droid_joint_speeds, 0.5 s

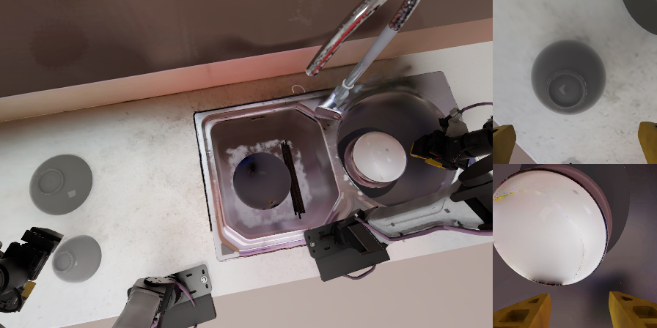R joints -70 109 68 -53 -8 -30, 130 -513 25, 11 12 -99, -63 -76 -16, 40. L joints 55 77 61 -64 1 5, 146 435 138, 11 13 -99, 76 -65 0, 86. Camera 98 3 699, 22 -7 -97, -29 -96 0

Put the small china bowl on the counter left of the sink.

[0.00, 0.01, 0.01, -0.01, 0.00, 0.00, 0.57, 0.00, 0.00, 0.00, 0.00, 0.00, 0.00, 0.10]
